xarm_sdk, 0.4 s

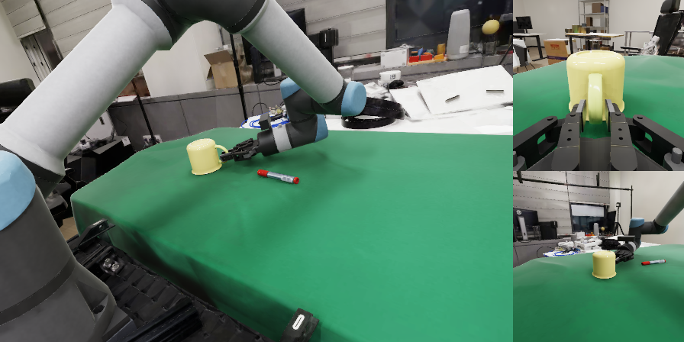R 556 200 36, -52 84 -16, 85 53 0, 23. Camera -12 -392 314, 70 60 -39, 59 -79 -17
arm.set_servo_cartesian([556.5, 200.4, 35.8, -178.5, -80.8, 120.5])
arm.set_gripper_position(232)

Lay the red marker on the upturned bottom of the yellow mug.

arm.set_servo_cartesian([559.2, 195.8, 46.4, -179.6, -75.7, 121.6])
arm.set_gripper_position(480)
